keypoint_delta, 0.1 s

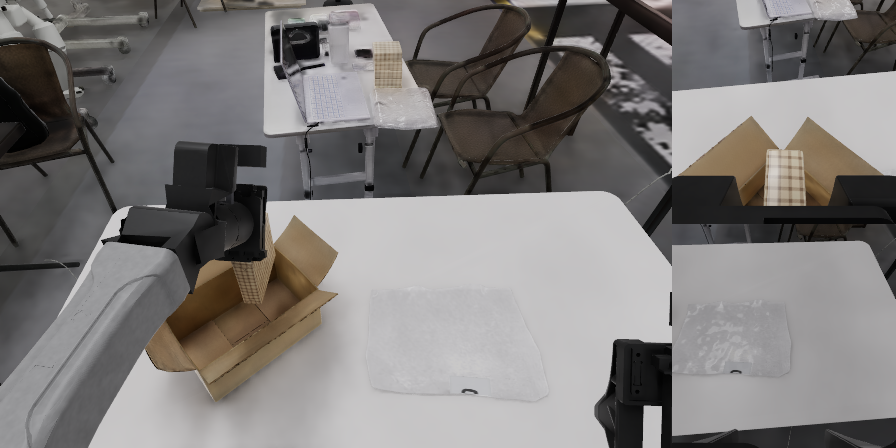R 288 427 160, 6 67 74, 100 -2 -6, 74. L -138 458 426, 9 62 78, 99 -1 -11, 21. Camera 655, -2 70 72, 100 3 0

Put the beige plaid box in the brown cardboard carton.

R500500500 L498502500496499500505499500
